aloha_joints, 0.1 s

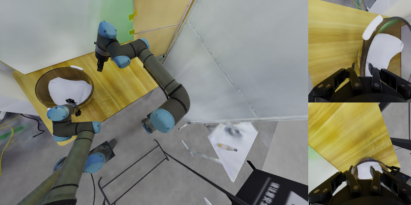R joints 97 -84 86 -105 -74 -51, 563 -30 1071, 18 30 -94, -87 50 0, 61. L joints 61 -100 139 -150 -81 67, 448 260 852, 39 -2 -92, 92 -5 39, 50. Camera 85 22 1710, 7 -38 -92, -53 -80 29
[1.066, -1.754, 2.428, -2.614, -1.410, 1.164, 0.57, 1.685, -1.464, 1.501, -1.841, -1.296, -0.886, 0.70]

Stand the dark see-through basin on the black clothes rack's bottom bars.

[1.070, -1.701, 2.432, -2.660, -1.407, 1.159, 0.11, 1.685, -1.464, 1.501, -1.841, -1.296, -0.886, 0.70]
